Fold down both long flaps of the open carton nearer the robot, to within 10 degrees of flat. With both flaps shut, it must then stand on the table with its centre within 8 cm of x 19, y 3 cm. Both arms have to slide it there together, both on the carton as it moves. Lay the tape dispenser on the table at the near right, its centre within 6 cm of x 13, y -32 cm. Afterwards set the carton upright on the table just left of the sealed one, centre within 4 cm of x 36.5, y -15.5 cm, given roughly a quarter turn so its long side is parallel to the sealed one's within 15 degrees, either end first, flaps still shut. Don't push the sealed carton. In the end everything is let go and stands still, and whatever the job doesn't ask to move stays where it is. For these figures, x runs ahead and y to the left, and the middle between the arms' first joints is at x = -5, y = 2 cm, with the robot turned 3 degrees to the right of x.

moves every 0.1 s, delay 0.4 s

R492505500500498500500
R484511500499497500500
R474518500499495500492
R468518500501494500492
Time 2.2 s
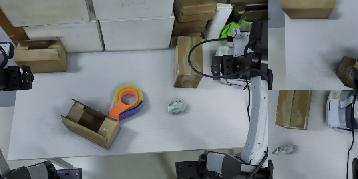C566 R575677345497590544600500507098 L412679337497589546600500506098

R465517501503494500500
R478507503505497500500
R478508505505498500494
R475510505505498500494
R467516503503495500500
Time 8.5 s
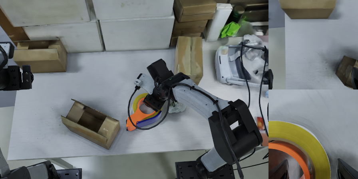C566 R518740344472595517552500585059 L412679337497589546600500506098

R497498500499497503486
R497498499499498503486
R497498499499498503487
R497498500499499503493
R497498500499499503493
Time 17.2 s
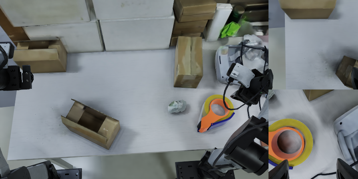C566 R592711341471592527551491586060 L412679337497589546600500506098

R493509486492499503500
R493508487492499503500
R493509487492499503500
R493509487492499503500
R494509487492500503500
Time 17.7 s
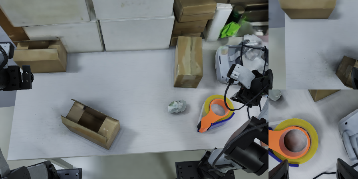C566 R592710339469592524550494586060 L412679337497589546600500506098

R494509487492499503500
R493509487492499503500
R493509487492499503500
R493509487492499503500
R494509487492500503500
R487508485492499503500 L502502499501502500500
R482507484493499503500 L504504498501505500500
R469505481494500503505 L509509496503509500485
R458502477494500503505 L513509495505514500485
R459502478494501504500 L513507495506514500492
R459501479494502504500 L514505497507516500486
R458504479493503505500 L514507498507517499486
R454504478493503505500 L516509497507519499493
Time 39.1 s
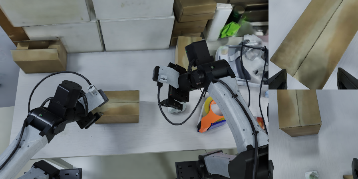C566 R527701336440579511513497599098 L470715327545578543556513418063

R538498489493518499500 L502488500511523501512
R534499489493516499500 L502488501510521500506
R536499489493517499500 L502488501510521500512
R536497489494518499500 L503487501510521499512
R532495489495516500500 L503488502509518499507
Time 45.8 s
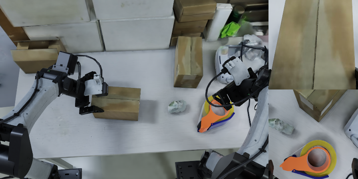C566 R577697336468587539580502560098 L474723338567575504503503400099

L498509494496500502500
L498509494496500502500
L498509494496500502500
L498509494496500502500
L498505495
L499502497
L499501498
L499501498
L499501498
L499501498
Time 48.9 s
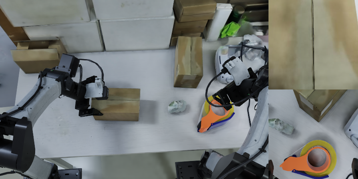C566 R577697336468587539580502560098 L473728336565576498499499400095

L501498503
L501493503
L501483503
L502473504
L502471505
L502474503
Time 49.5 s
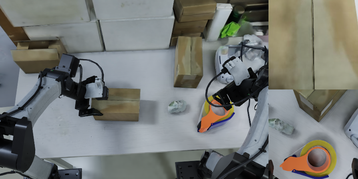C566 R577697336468587539580502560098 L473728336565576498498499400095

L501482501
L501486501
L502487503503500498490
L502487505504501498490
L502487506505500498490
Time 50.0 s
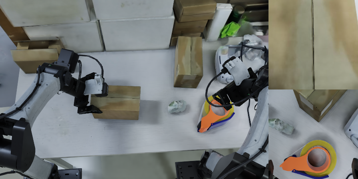C566 R577697336468587539580502560098 L473723336564577496497497400095

L502487506505500498490
L502487506505500498490
L502488506504500498490
L502488506504500498490
L503488506504500498490
L503488506504500498490
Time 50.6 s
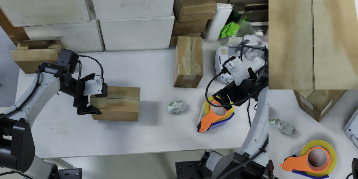C566 R577697336468587539580502560098 L473722335564577495497495400095

L503488506504500497490
L502488506504500497490
L506488508504497498490
L510488510504494498490
L518488516504487498490
L525489519504480498490
L529491522504475498490
L530491526504471497490
L530490531504469497490
L530489534505467497490
L530487536505467497490
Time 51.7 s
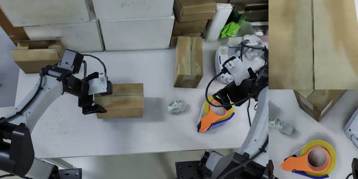C566 R577697336468587539580502560098 L477722337563578502508496400095

L530487535505466496490
L529488536505466496490
L529489537505466496490
L530489539505466496490
L531484541507465495490
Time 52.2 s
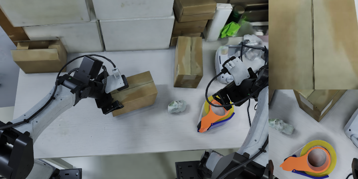C566 R577697336468587539580502560098 L489723341557580521538497408095

L532481541508465495490
L531482539508465495490
L530483538508466495490
L528484536507466495490
L527486534507466496490
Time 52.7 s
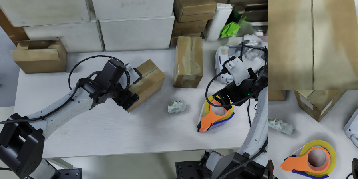C566 R577697336468587539580502560098 L499725347543582538567499426095

L526487532506465497490
L524489530505466497490
L521491528505467498490
L510493521505474498490
L505499517504479499490
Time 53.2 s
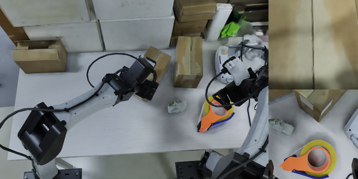C566 R577697336468587539580502560098 L512724356527580554588501453095

L503503514504483500490
L508503517505485499490
L508503514505489499490
L506502511505492499490
L504501511505493499490
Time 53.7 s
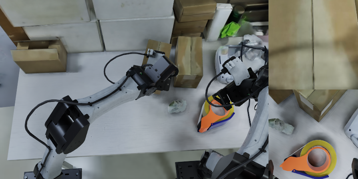C566 R577697336468587539580502560098 L520724362511579560598502480095

L504503511505494499490
L504504511504495499490
L503506509504496500490
L503508509504496500490
L503507508503497500490
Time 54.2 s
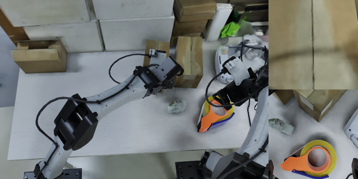C566 R577697336468587539580502560098 L522727364506579561599502488095

L502507507503497500490
L501506507502497501490
L501506506502497501490
L501506506502497501490
L501506506502498501490
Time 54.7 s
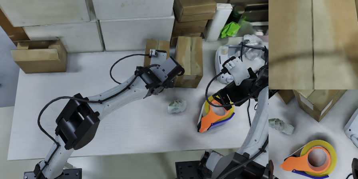C566 R577697336468587539580502560098 L523727365506578562600501490095

L501506506502498501490
L501506506502498501490
L501506506502498501490
L501506506502498501490
L501506506502498501490
L501505505
L500504503
L499503501
L499503500
L499503500
L499503500
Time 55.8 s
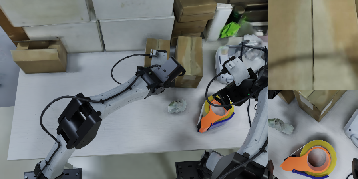C566 R577697336468587539580502560098 L524728366505577564600501491095

L499503501
L499503501
L499503501
L499503500
L499503500
L499503500
L499503501
L499503501
L499503500
L499503500
L499503500
L499503500500499501514
L499503500
L499503500
L500497501
L501489501
L501488502502500498500
L501485502502500498500
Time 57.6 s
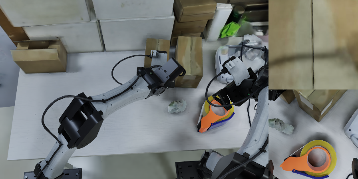C566 R577697336468587539580502560098 L524731366503577563600503492098

L501482502502500498500
L501472502502500497500
L502462502502500497500
L502453502503500497500
L502448501502500497500
L496450496
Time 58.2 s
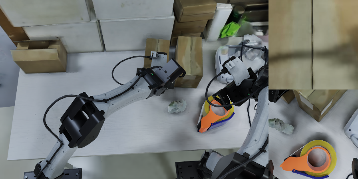C566 R577697336468587539580502560098 L523732366502578562600504492098

L491452493501501499500
L479460484500503500500
L471458478501504499500
L475456479502504497500
L478457482503505495500
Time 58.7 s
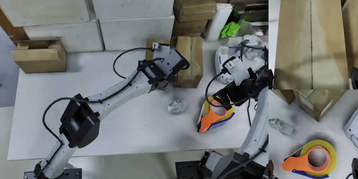C566 R577697336468587539580502560098 L525719367503577564600502492098

L482466485503505495500
L481476484501505497500
L486476487502505496500
L492476492502504495500
L493477493502504494500
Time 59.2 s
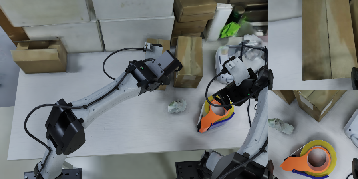C566 R577697336468587539580502560098 L516711360502578563599505491098

L494478494502504494500
L492480493502504495500
L493478494502503495500
L493477494503503494500
L494478494503503494500
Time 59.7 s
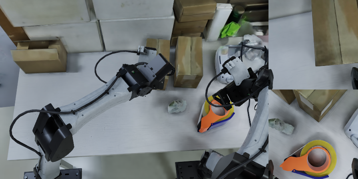C566 R577697336468587539580502560098 L511709356503578562599506488098

L493480494502503495500
L497480497502503495500
L498482498502502495500
L499483498502502495500
L498483498502502495500
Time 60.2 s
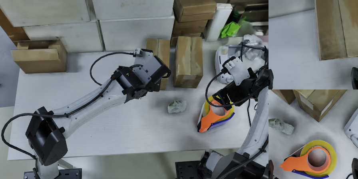C566 R577697336468587539580502560098 L508708354503578562599506487098

L499483498502502495500
L498483498502502495500
L498483498502502495500
L499483498502502495500
L499482498502502495500
L499482498502502495500
L499482498502502495500
L499482498502502495500
L499482498502502494500
L499484499502502495500
L499490500501502497500
L501497500
hold
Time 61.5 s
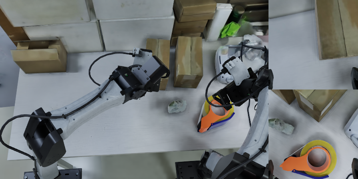C566 R577697336468587539580502560098 L507706354505578563599505487098

hold
hold
hold
hold
hold
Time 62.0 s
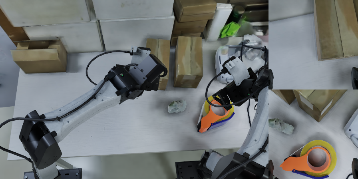C566 R577697336468587539580502560098 L507703353507577564599502486098

L500498501
L500498501
L500498500
L500498500
L500498500
L500498500
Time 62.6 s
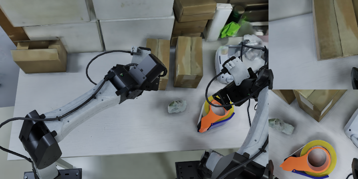C566 R577697336468587539580502560098 L507703353508577563599502485098

done
